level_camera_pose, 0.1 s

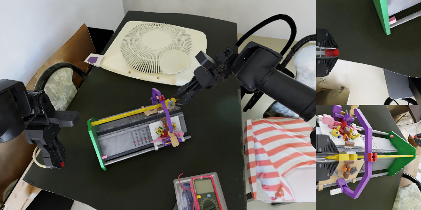R 83 588 439, -67 71 -22, -32 -1 95, 13. L -344 619 192, 1 92 -39, -7 -39 -92, 16. Camera 750, 0 82 58, 100 0 0
R521647360433571478468499595013 L414655298501592461493461408016

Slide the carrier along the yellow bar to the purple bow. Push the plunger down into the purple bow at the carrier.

R519647359433571478469499595000 L419650301509593465495465406000
